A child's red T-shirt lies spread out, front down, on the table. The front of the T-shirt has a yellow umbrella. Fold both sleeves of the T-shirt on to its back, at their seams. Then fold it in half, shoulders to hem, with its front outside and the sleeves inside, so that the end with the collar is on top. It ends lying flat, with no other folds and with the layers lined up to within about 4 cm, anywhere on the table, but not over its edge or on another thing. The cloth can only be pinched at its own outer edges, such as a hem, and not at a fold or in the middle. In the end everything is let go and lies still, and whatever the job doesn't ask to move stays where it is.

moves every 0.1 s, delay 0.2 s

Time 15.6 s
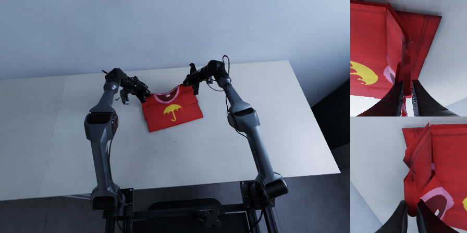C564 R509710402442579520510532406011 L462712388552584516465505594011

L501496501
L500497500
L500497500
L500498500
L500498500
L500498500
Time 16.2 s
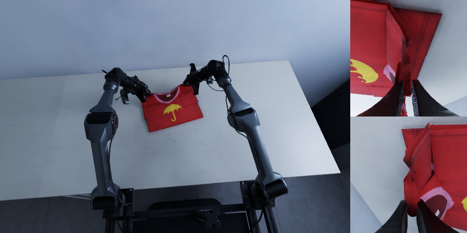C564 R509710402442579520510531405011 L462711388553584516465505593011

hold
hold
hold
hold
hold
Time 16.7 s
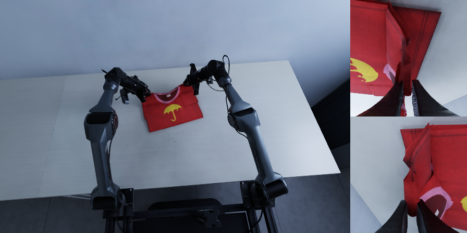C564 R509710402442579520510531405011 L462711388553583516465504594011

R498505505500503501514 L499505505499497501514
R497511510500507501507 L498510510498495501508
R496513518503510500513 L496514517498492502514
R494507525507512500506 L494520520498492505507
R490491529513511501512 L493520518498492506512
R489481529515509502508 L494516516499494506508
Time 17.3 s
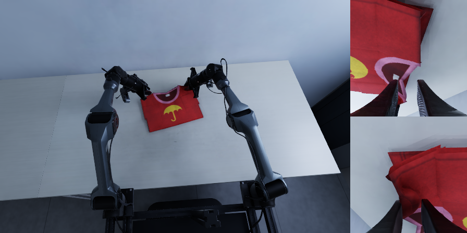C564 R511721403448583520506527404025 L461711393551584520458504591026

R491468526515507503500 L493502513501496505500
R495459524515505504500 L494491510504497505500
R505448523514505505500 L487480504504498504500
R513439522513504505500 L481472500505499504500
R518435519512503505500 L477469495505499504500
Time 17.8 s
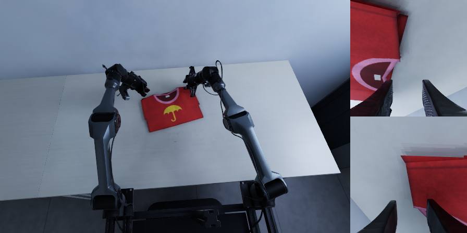C564 R509720408451582531501536407033 L458711398545586524452500588034

R525434517511503504500 L471472491504499504500
R518447513509502504500 L478485493502500503500
R509460510507501504500 L487496496
R500469508507501504500 L496504497
R496472507506501504500 L499506497
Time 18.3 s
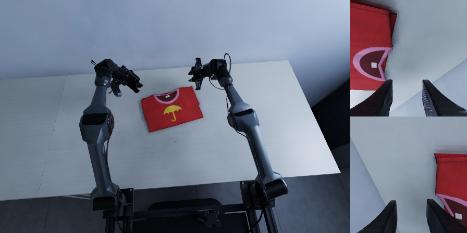C564 R517708413452579537498542409033 L450698397542585531450493586034

R495472506506501504500 L499506497
R496472506506501504500 L500504498
R496474506506501504500 L500504498
R497481505504501503500 L500502499
R498489504503501502500
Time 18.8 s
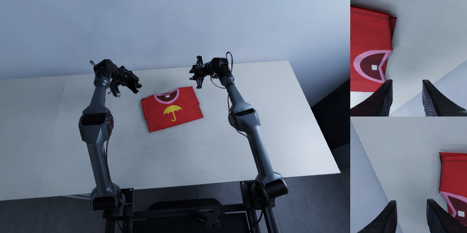C564 R517705414451578539497543410033 L450699396542586530450493587034

R499497502
hold
hold
hold
hold
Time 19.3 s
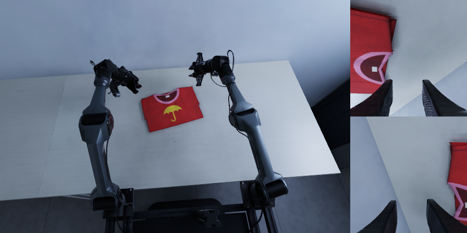C564 R516701415449575542495546412033 L449700396541586530451493587034

hold
hold
hold
hold
hold
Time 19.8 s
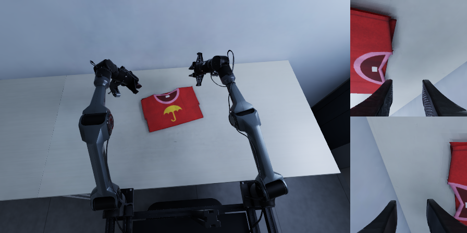C564 R516701415449575542495546412033 L449700396541586530451493587034

hold
hold
hold
hold
hold
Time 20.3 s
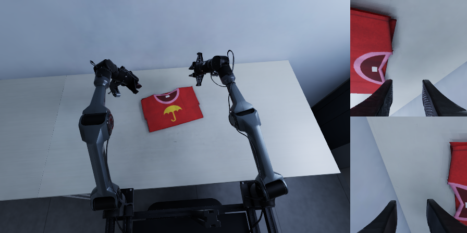C564 R516701415449575542495546412033 L449700396541586530451493587034

done
